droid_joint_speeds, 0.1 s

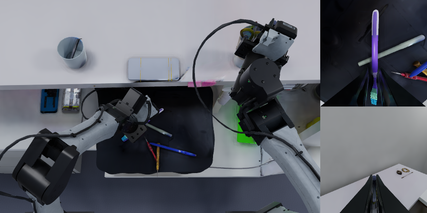R joints 26 80 74 12 51 0, 418 -250 459, 90 -42 7, -42 -90 -9, 9. L joints -35 110 64 -28 5 14, 311 76 26, 18 -23 -96, -76 -65 1, 26. Camera -2 10 1049, 36 -1 -93, 0 -100 1

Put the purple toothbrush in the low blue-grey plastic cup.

[0.00, 0.07, -0.44, 0.54, 0.01, -0.02, 0.97, -0.01, 0.00, -0.01, 0.01, 0.00, 0.00, 0.75]
